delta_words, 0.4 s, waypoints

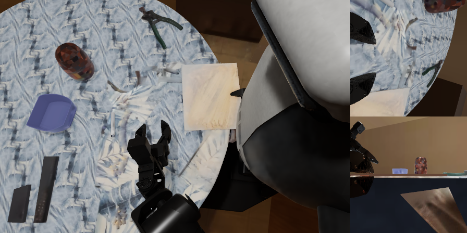R 228 783 305, -100 0 -4, 0 100 0, 4. L -74 704 167, -7 53 84, 97 -17 18, 55. Camera 784, 0 96 27, 100 0 0

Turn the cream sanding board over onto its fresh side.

R up 23 tipaway 0 close 4 L right 0 close 1
